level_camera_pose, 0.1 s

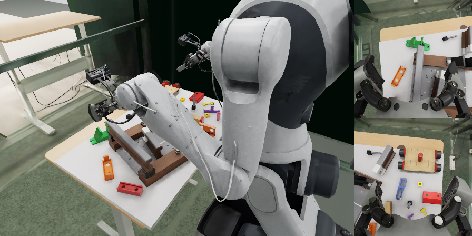R 30 473 1074, -72 60 35, 44 0 90, 121. L -244 449 670, -59 58 56, 68 -3 74, 121. Camera 698, 0 60 80, 100 0 0
R507618518428560535544500590121 L439612417441558556568497574121

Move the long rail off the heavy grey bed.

R509619517431565534544500590121 L441614416443562554568498574121
